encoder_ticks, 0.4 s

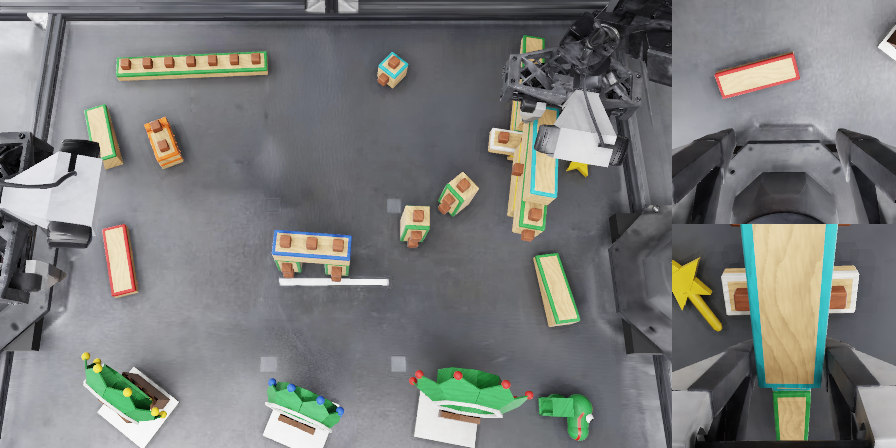R joints -45 -9 39 -2 58 -125, 197 -269 102, 1 1 -100, 15 99 1, 31. L joints -1 -39 40 0 81 0, -1 276 213, -1 -13 -99, -100 0 1, 56. Camera -156 -1 806, 29 0 -96, 0 -100 0
1534,1949,2492,2028,2711,625,31,2042,1605,2506,2047,2965,2050,56

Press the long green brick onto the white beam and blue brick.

1542,1969,2507,2020,2678,632,0,2042,1605,2506,2047,2965,2050,57
